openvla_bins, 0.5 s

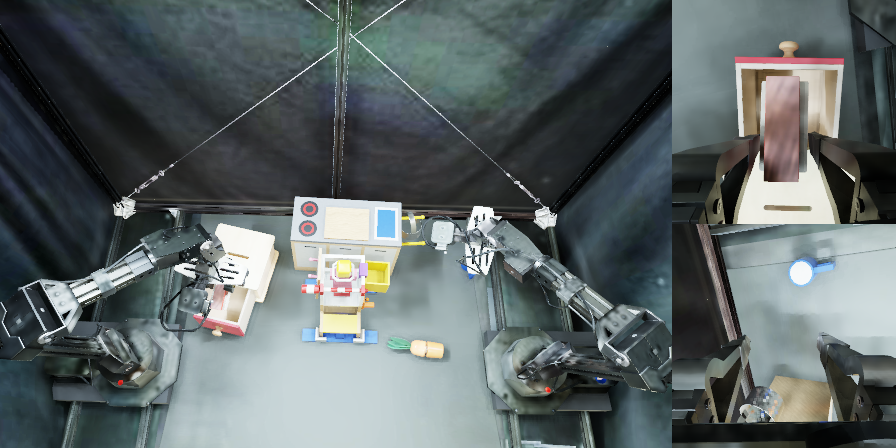R 323 51 1187, -2 14 99, -15 98 -14, 56. L -264 146 1129, -3 57 82, -98 -20 10, 37. Camera 1245, 2 -44 -90

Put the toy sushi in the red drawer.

146 138 146 110 124 195 221 128 128 128 128 128 128 0
